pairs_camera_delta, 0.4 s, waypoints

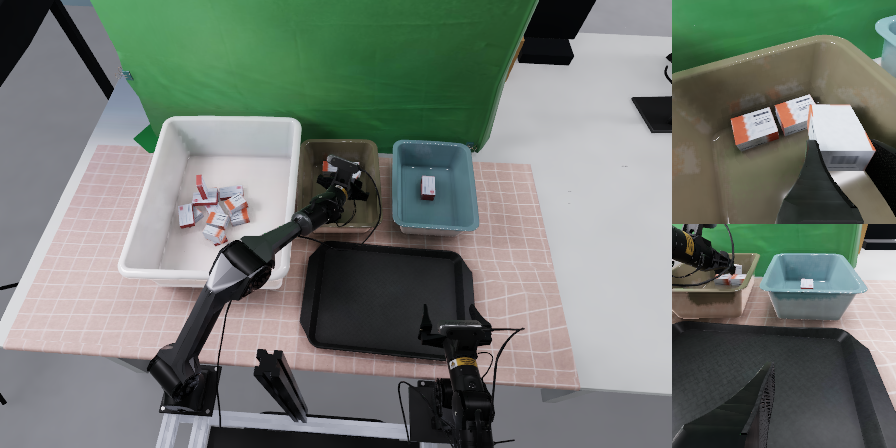R 253 195 920, 1 -66 75, 100 0 -1, 100. L 38 -127 1164, 28 -41 87, 92 36 -12, 37. Camera 1029, 1 -51 -86

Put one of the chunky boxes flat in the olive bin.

L: position x=+9 y=+11 z=+48 rotation rx=-0.3 ry=-0.5 rz=+0.5 grip=-18
